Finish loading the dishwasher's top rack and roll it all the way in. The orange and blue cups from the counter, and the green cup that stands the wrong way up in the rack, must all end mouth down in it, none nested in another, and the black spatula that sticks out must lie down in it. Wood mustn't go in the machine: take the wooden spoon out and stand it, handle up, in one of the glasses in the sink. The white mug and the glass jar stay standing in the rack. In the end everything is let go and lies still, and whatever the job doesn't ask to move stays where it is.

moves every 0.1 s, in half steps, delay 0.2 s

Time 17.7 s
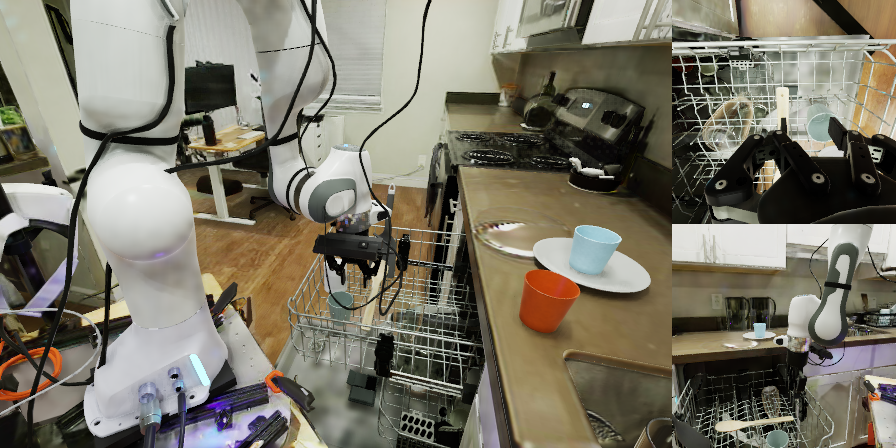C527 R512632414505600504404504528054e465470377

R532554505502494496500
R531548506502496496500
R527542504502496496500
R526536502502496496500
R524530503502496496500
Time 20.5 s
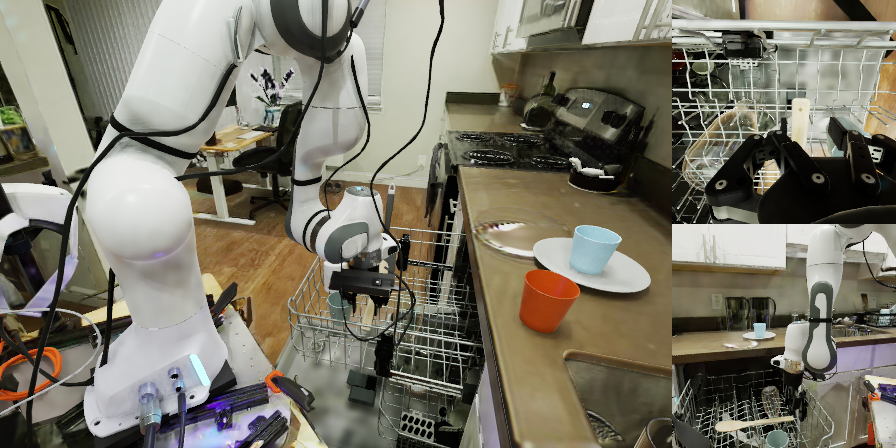C527 R518651414506600505403505525054e483487387

R509568506
R509550506
R506528506
R506510506
R503502505
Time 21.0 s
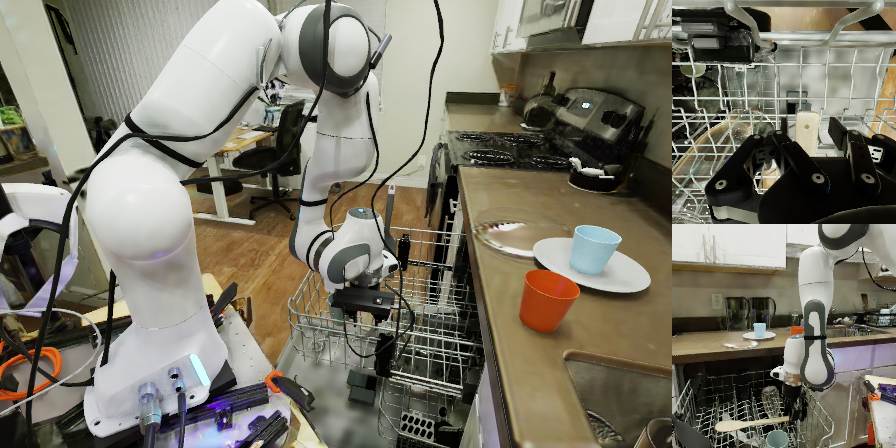C527 R519663414506600505403504526054e489496391

R502498503
R501498502499498498460
R499498503499498498460
R499498503499500498460
R499498503499500498460
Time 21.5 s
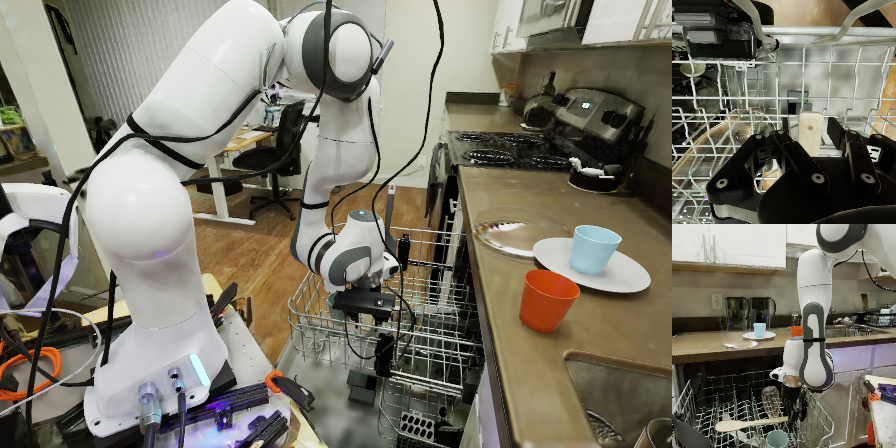C527 R520663415506600505403505525041e490497392

R498492501500500500468
R500484500500502500473
R499456498500502500473
R498428497500502500473
R494386494
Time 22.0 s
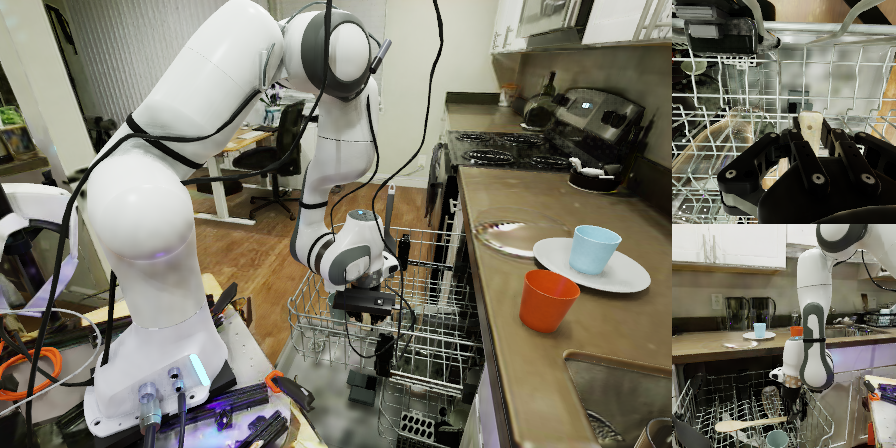C527 R520663415507600505403506524027e488495392

R485354488
R478328481
R474362479497502507490
R470356477497502507490
R469350472497502507490
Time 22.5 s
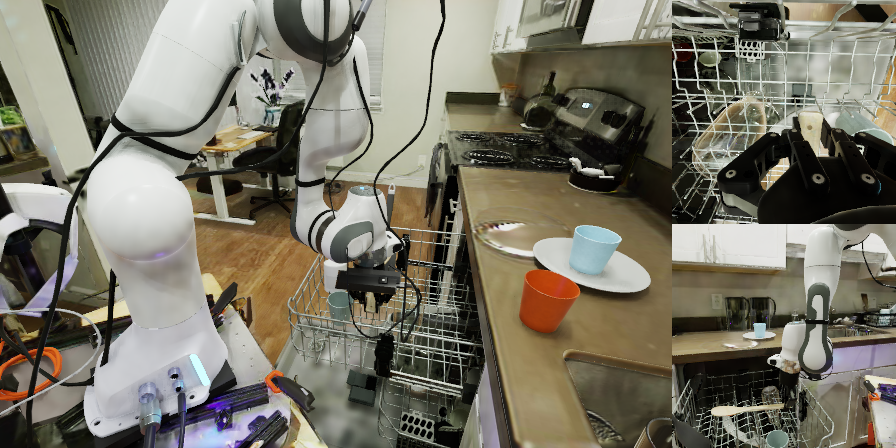C527 R523643417509599506403507524027e479482385

R471336471496502505490
R483324464493498504490
R484366462493498504490
R488366460493496504490
R499370452487494506490
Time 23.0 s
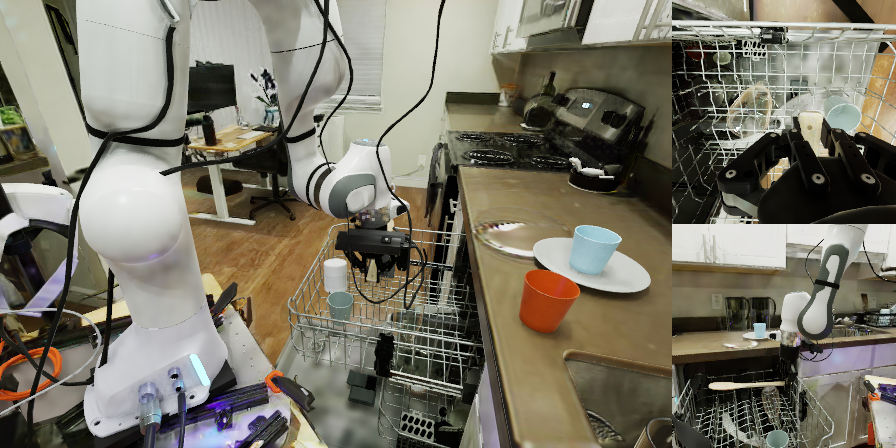C527 R523618416508600505403506524027e461466371

R516360446482490510490
R536348442478488510490
R547342441478486510490
R555344439475484510490
R557348437473484511490
